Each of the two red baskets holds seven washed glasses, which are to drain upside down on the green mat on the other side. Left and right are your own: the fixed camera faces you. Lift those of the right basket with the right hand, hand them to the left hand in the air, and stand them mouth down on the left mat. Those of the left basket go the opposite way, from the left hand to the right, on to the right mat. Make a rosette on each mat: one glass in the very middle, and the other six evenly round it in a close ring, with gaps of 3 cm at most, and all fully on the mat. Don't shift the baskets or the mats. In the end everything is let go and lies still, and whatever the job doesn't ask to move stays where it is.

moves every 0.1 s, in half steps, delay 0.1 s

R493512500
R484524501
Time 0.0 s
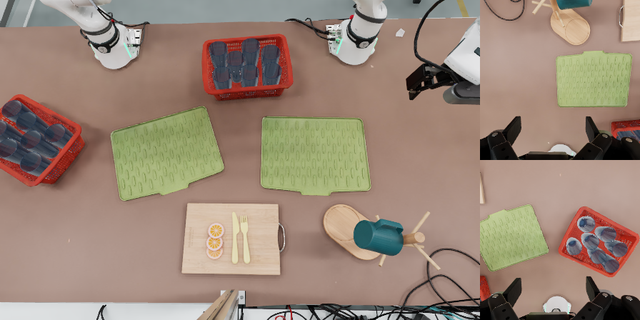C569 R348639352499599510400499505090e358594460 L606645338505600507401505510090e621596448

R470544500500504500460
R458560499497506500460
R449570502497508500460
R445574507496510502462
R446574513494512501478
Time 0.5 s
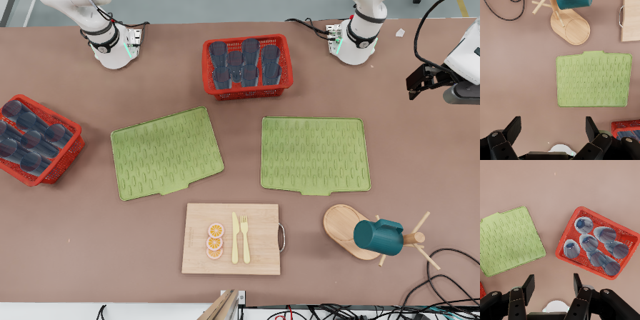C569 R342648351500599511400499509054e357594460 L606645338505600507401505510090e621596448

R448572514494512501487
R450568518494514501500
R450566521493516502500
R452564522493516502500
R453564520493518502500
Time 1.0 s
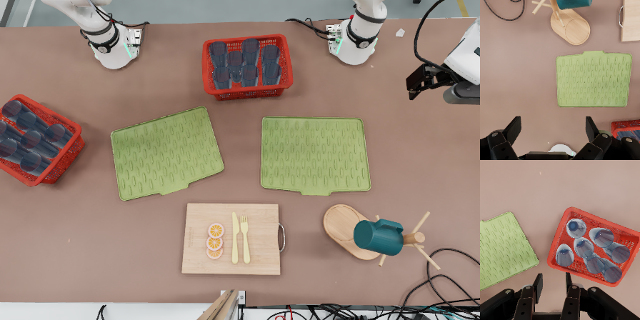C569 R332664350501600509401499517037e356594460 L606645338505600507401505510090e621596448

R455564521493518502500
R453564520493518502500
R454564518493518502500
R453564517493518502500
R453566513493518502500
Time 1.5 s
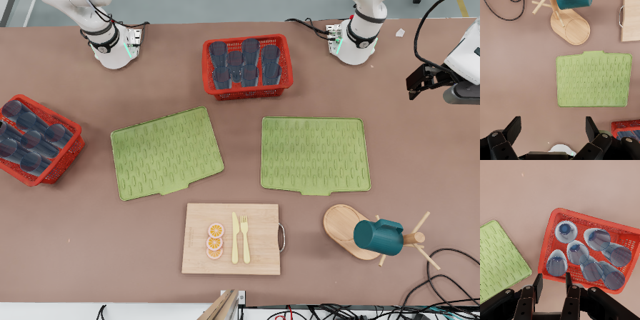C569 R322678351501600507404499526037e355594460 L606645338505600507401505510090e621596448

R453568510493518502500
R452570507493518502500
R452572505494518501500
R452574502496518502500
R451574499497520500500
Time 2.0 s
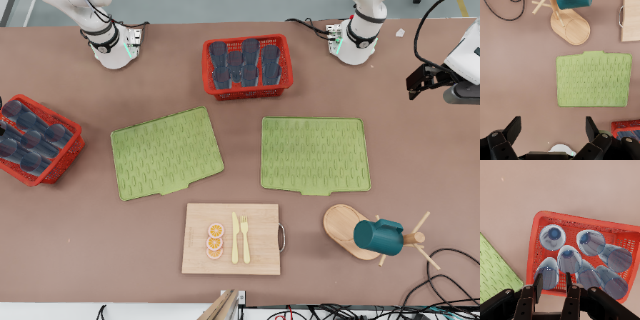C569 R313691353500600504406499535037e353595460 L606645338505600507401505510090e621596448

R451576496496520499500
R452576495496520499500
R454576496494520498500
R458570496494518498500
R469550495496514499500
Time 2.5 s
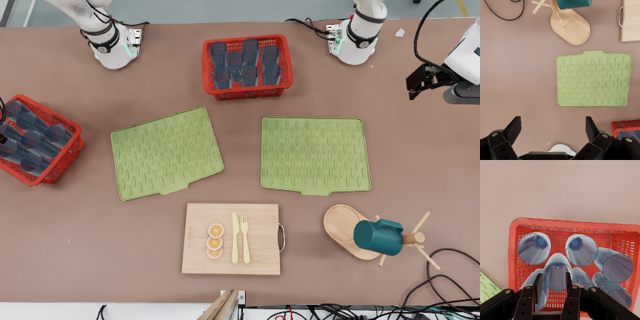C569 R303706353499600502410498544037e351596454 L606645338505600507401505510090e621596448

R475540494496512499500
R480532493497510498500
R483530493495510496500
R485528494495508496500
R486522495497508498500
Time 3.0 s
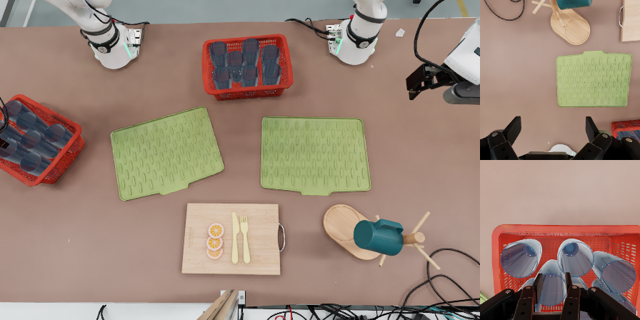C569 R298714353499600502413498549037e349598449 L606645338505600507401505510090e621596448

R489518495497506498500
R489516495497504498500
R490516493
R489516495
R490516493
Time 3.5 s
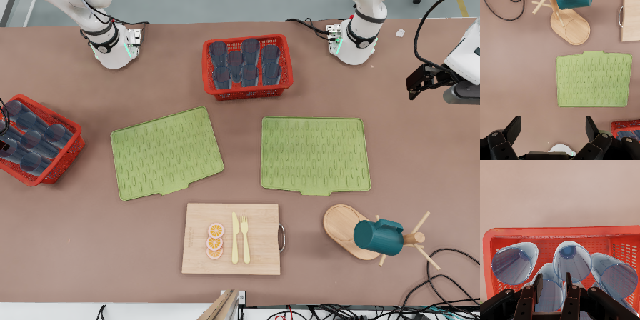C569 R296718353499600502414498550037e348599447 L606645338505600507401505510090e621596448

R492510494
R495506494
R498502493
R498500493
R498498493
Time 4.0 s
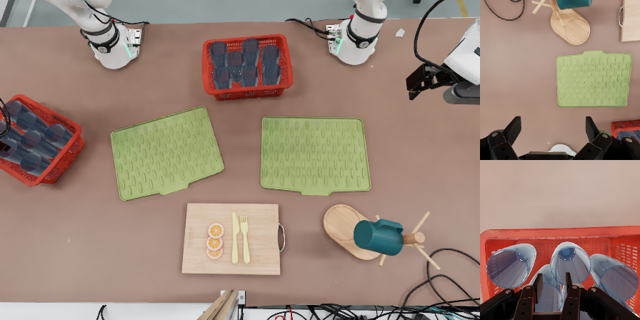C569 R295719353499600502414498551037e348600446 L606645338505600507401505510090e621596448

R498498496
R498500496
hold
hold
hold
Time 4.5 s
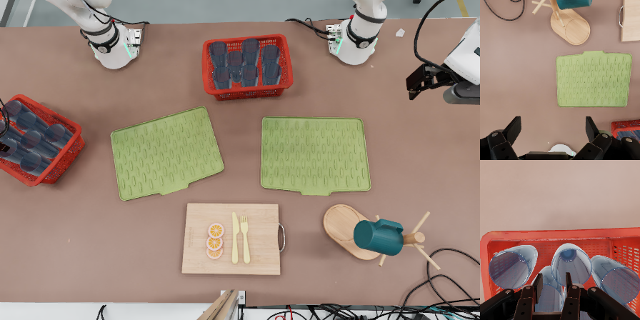C569 R294719353500600500414500551037e348600446 L606645338505600507401505510090e621596448

R502514497 L492502501
R506526495 L483506503
R508542493 L469510505
R509552494 L456512505500500503500
R510558497 L445516507498498506500
R511558498 L438518507498498509500
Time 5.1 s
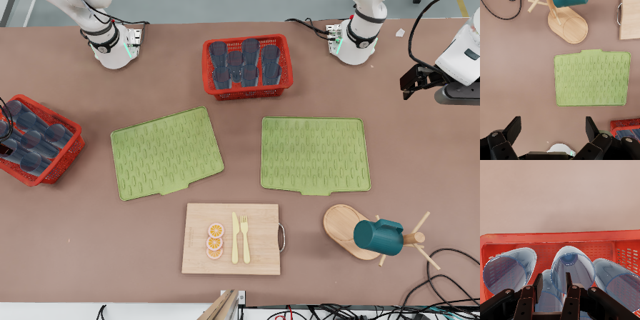C569 R294725352500600500414500551037e347601443 L603646338506600507401505511090e620596448

R512554501 L434518509499496512500
R512550501 L433518510499496514500
R512540501 L433516510499496519500
R512532501 L435516512497496520500
R510518503 L436516513499496522500
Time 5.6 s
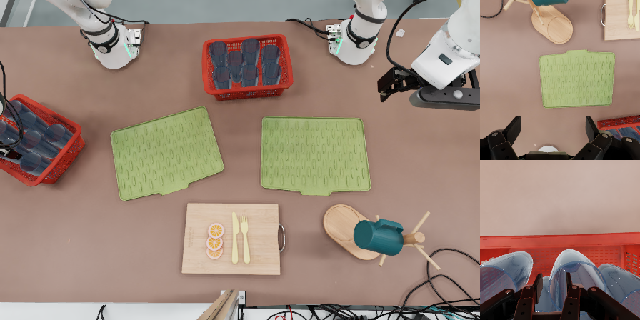C569 R294735351500600501414499551037e346604438 L591650339498600508401497511090e619596449

R510508503 L435516517499494522500
R510502503 L436514520499494522500
R510500503 L435512522497494520500
R510498503 L436510523496494522500
R510498503 L436510523496494522500
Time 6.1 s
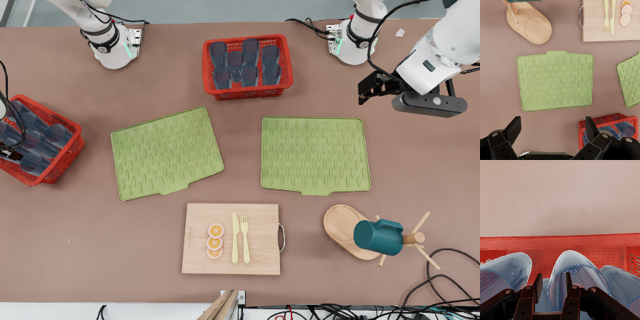C569 R294737351500600501414499551037e346605437 L579654340484598509402483510090e619596449

R508498503497500500464 L438510524496494522500
R505496504497500500464 L438510524499496522500
R504496505498500499464 L438510524499496522500
R504492505498502499479 L439510522499496522500
R504492505500500500492 L439512522496496522500
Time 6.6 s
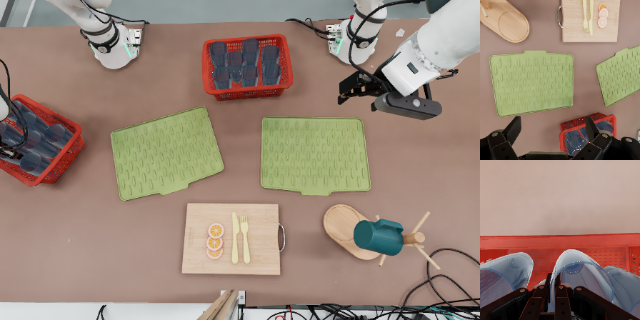C569 R295737351500600500414500551008e346605437 L566657342470595509405469508090e618595451

R505492504500500500492 L439512522496496522500
R503478502500500500492 L441510523496498522500
R502462501 L441510523496498522500
R500436503 L442510522495500524500
R501416506 L443510520495500524500
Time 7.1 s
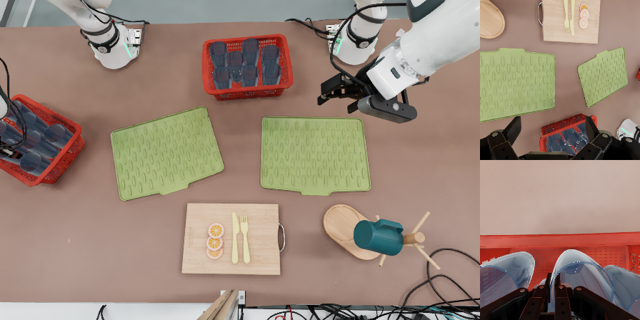C569 R296735351500600499414501551008e346603439 L554661344457590509410456505090e618595453

R498400506 L449508519495500521500
R492394507 L453506520494500518500
R486398505505500504492 L460504518495500516500
R482400504506502505492 L461502519495500516500
R480402503506504505492 L463502517495500516500
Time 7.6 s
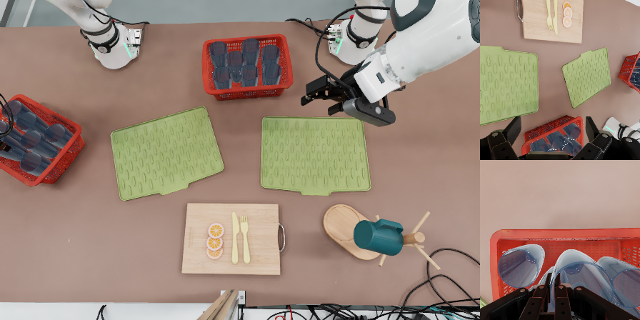C569 R298718351503600497413504550008e348599448 L544664345446584509416446504090e617595453

R480404500507504508492 L461502516494500515500
R487402501507504508492 L458502516495498516500
R494400501507504508492 L455504517494498518500
R499414502507504508492 L462502514495500516500
R522426501505504504492 L459506515494500518500
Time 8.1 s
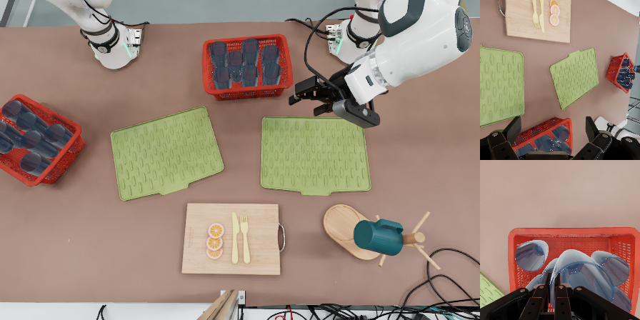C569 R298701352503600497413504549008e350596455 L536666347438578508422438503090e617595454

R542438501504504501492 L452506515496498519500
R563454502503502492492 L445508514495498521500
R578466502501498486492 L439512515496498522500
R588478502498496476492 L438512514495500524500
R592486506495494469492 L437514511495500524500
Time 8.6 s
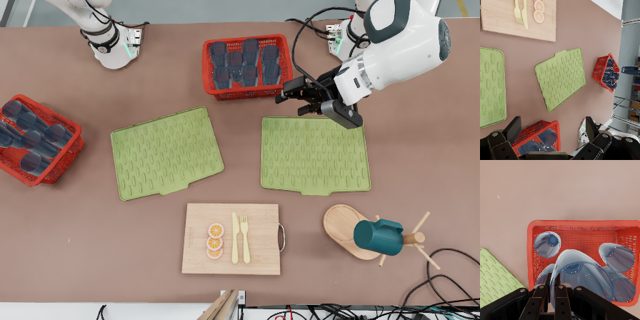C569 R311690352510599496413511548008e352594461 L525668350428569507431428502090e616595454

R593492509493492465492 L438516507495498524500
R595492510492490464492 L436518505496498522500
R595490510493490462492 L436518505496498522500
R595488510491490461492 L435518504496498522500
R595488510491490461492 L436516503498498523500
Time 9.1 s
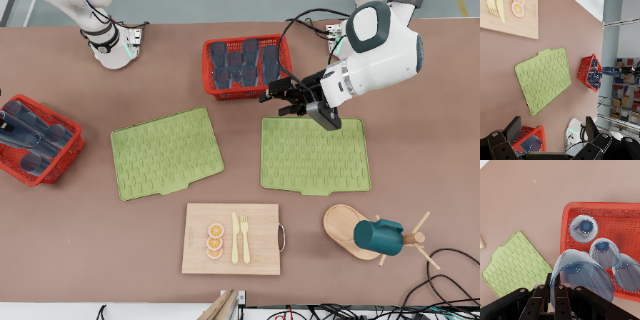C569 R327689353532594492415532542008e353594465 L514671352420560506440420501090e614595452

R595488510490490463492 L436516503498498523500
R595488510490490463492 L436516503496498522500
R595486510491490461492 L436518503496498522500
R595486510491488461492 L436518503496498522500
R593486509491488461492 L436518503496498522500
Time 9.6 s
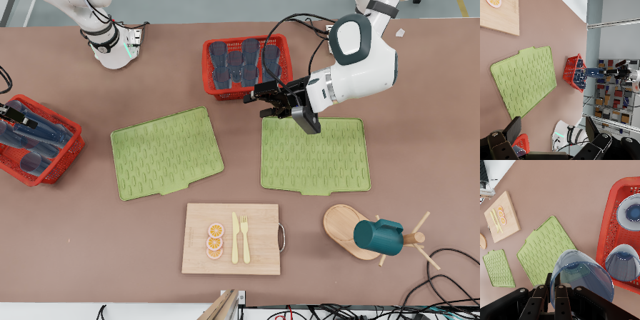C569 R346687354555582488424556533008e354593467 L503674354412548506452412500090e612597447

R591486507491490461492 L436518503496498522500
R591486507491490461492 L434516502495498524500
R591486507491490461492 L433514500497498525500
R590488506491490461492 L432514498498498523500
R590488506492490460492 L431512496496496522500
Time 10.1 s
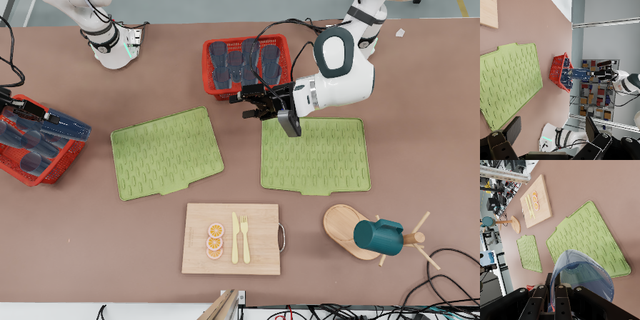C569 R365685356575565488439576522008e354593467 L491678356406535505465406500090e610599441

R589490503492488460492 L429512492496496522500
R588492502492488460492 L428510494495496524500
R587496497492488460492 L428512494497496525500
R586500494494488461492 L429512492497496525500
R588504492494488461492 L429512492498496523500
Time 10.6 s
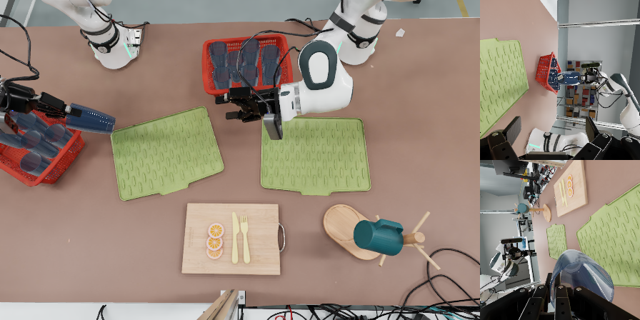C569 R383681359590542489459591512008e354594465 L480681358402522504478402499090e607603434

R589506491494488461492 L428510494498498523500
R589506491494488461492 L426508496497498525500
R590506492494488461492 L426506496497498525500
R590506492496486462492 L428508497496498522500
R590506492495488469492 L429508495497498520500
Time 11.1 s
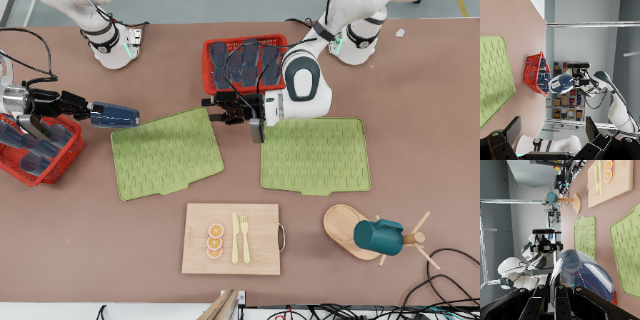C569 R401679360598517494483598503008e355595458 L468685360401510503490400499090e602609426

R586506491498490476492 L432506495498498516500
R565506488500494483492 L446500493498498513500
R556504491503496490492 L454498491497496510500
R546504492502496494492 L463496493497496508500
R542504491 L468496494495496506500
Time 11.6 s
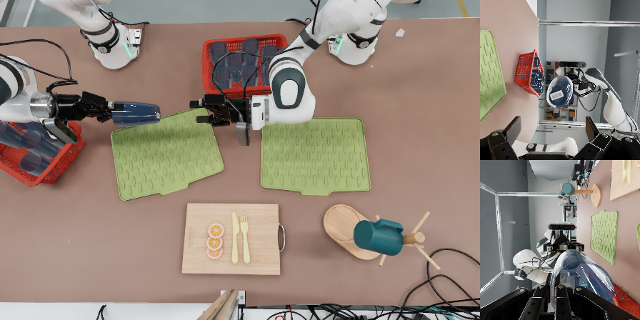C569 R415679361600505498495600499008e357596452 L459688361400503503497400498090e598615420

R537506490 L470496493496496505500
R531510488 L476496492496496505500
R527510487 L477498491
R524510488 L479498492
R523510489 L479498492
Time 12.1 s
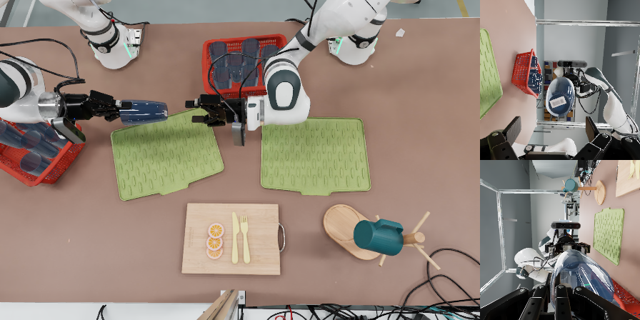C569 R420678361600504499496600499008e358596452 L456688361400501503499400498090e597617418

R524510491 L478500493
R526508492 L478500493
R520508490 L482500491
R514508491 L484498491
R510508490 L487496491
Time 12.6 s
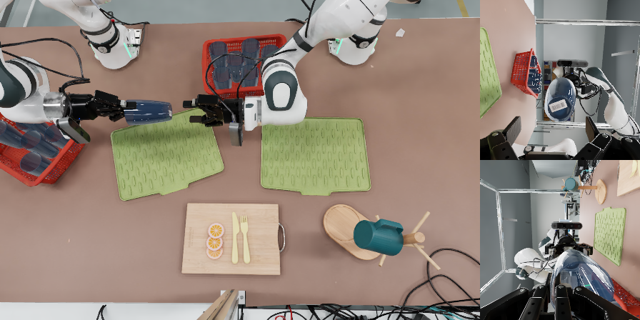C569 R423678361600504499496600499008e359597452 L454689361400501503499400498090e596618418

R505506489 L488496489
R505506489 L489496492
R505506489 L490498493
R507506490 L492498497
R505506494 L495500496
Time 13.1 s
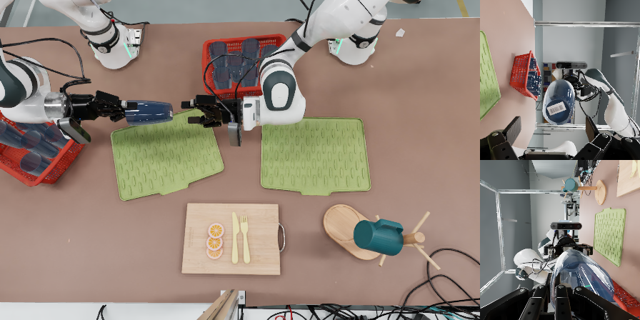C569 R424678361600504499496600499008e359597452 L453688361400500501500400499090e595618417

R502506494
R498504493
R496504492
R498502493
R499502494
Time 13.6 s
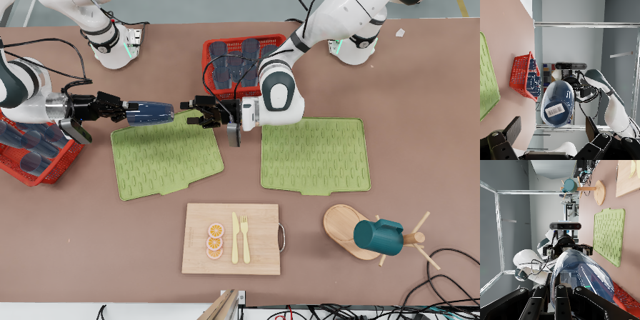C569 R424679361600504498496600500008e359597452 L452688360400500501500400500090e595619417

R501498496
R502496497
R502496497
R501496498
hold
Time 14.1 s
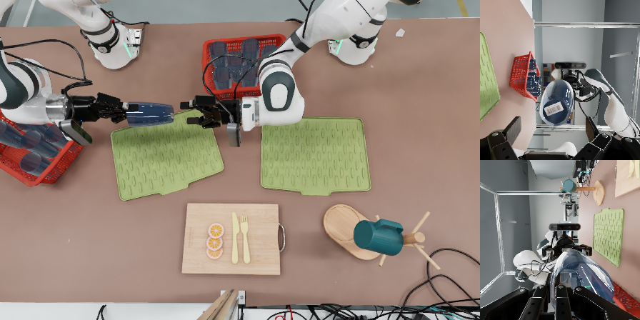C569 R425679360600504498496600500008e359597451 L452688360400500501500400500090e595619417

hold
hold
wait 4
L489500502
L477498501
L454498501500498503500
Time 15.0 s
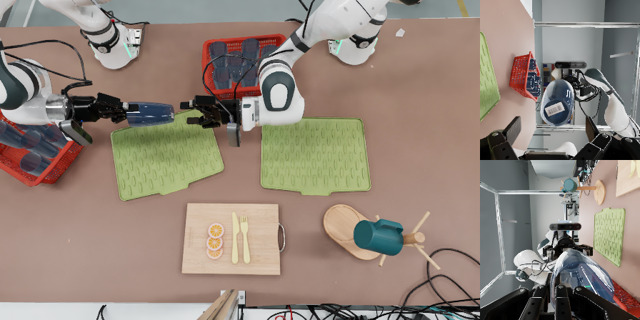C569 R425679360600504499496600500008e359597451 L452688360400500501500400500090e594619417

L436498500501498506500
L425502497501498506500
L423506493
L431506486
L439506485
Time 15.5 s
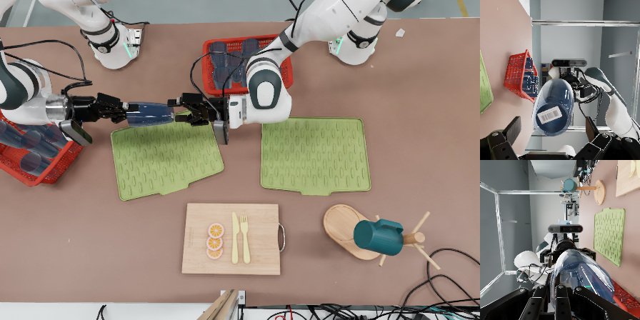C569 R425679360600504499496600500008e359597451 L442687362400499501501400500090e590623416

L452504485
L462504487
L475502489
L484502491
L492504491
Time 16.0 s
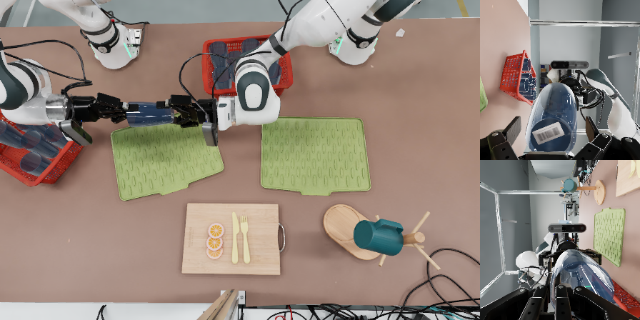C569 R425679360600504499496600500008e359597451 L435687361400498500502400500090e585628415

L495504494
L494504495500500500460
L495504496500500500460
L495504496500500500460
L497504498500500500460
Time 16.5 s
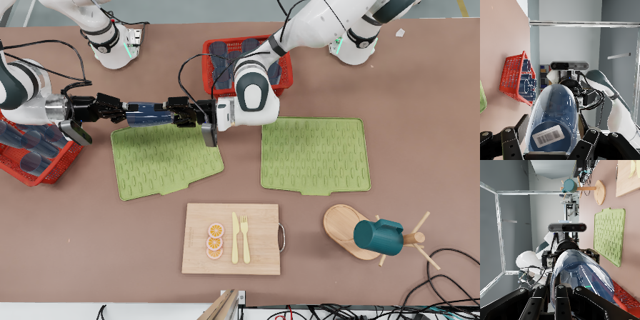C569 R424679360600504499496600500008e359597451 L434687360400498500502400500069e585628414

L497504498500500500460
L498502499500500500460
L498502499500500500460
R502500504
R502500504
R503500502
R505500504
R502500504500500500528
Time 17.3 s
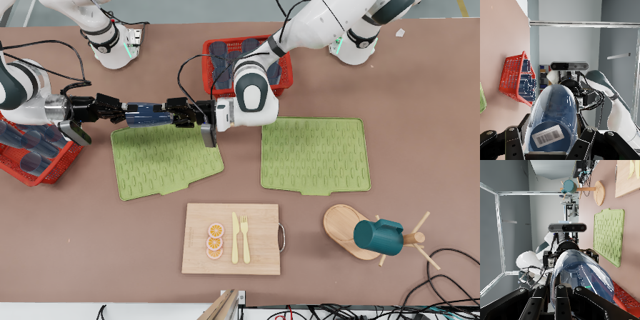C569 R424679360600504498496600500008e359597451 L434687360400497500503400500066e584629414

R500500503500500500528
R488498503500500500528 L514502501
R474502501500500500518 L529498501
R451504499499502502505 L555494503
R429506495 L580490506
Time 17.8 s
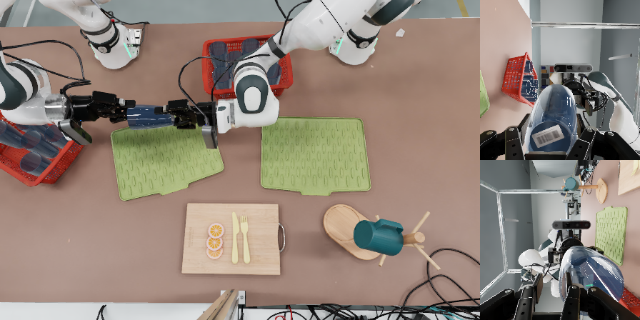C569 R424678361600503500497600501036e359597451 L434689359400498499502400499066e585629414

R412506495500504503500 L606492508
R404506496501504506500 L623492511
R402512495502506511500 L629490517496504495490
R408518494505508516500 L625486525495506494490
R411520497508510523500 L624486531493510485490
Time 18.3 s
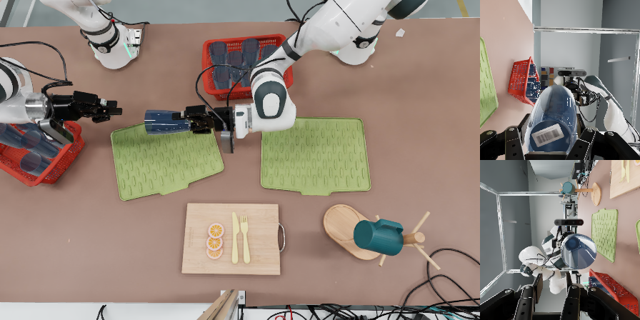C569 R409679361600505498495600501036e356597451 L448692355400499498501400499066e592624414

R414518499512510528500 L621488534493512480490
R413518501514514532500 L622492533492514474490
R411514499511516535500 L622492530492514470490
R412512502511518535500 L622494530495514466490
R410512504511518535500 L622498530494512464490
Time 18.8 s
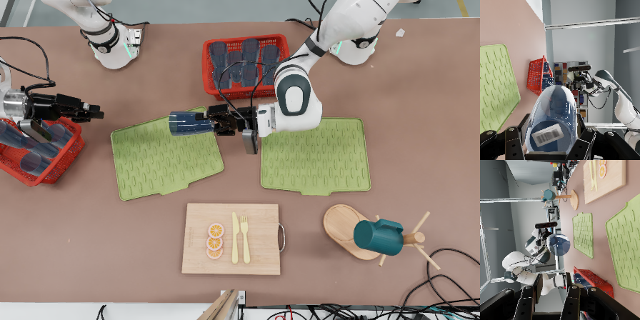C569 R394684361598521495480598508036e353596455 L466694355401512503488401506066e600615419

R410514504513518537500 L622500527494510464490
R409516505513518537500 L622504527494510464490
R409516505511520535500 L622506527494510464490
R409516505511520535500 L623506525494510464490
R409514505511520535500 L623508525493508462490
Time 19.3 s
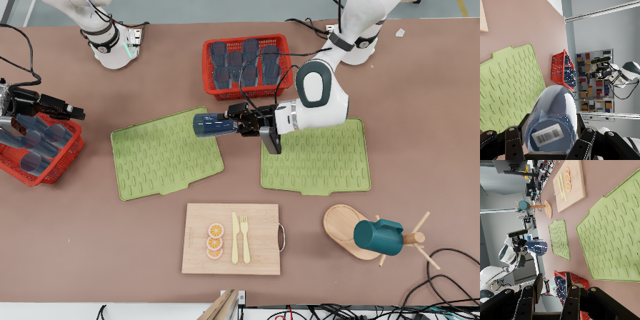C569 R378688362591541491461590517036e353594462 L484696354406533509468406514066e605608427

R409514505511518535500 L623508525494508461490
R409512505510518534500 L622508527496508462490
R409512503510518534500 L622508527496508462490
R409512503510520534500 L622508527494508464490
R407512501510520534500 L622508527494508464490
